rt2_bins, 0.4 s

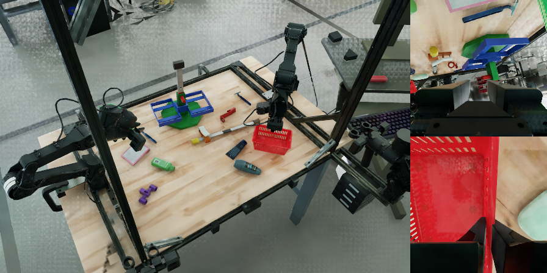R -183 -255 92, -12 15 -98, 67 -72 -19, 2. L 67 230 153, 29 -82 -49, 95 20 22, 23. Camera -791 462 1036, 57 -36 -74, -53 -85 0

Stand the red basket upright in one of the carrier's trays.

0 154 150 154 132 126 109 255 128 128 128 128 128 128 182
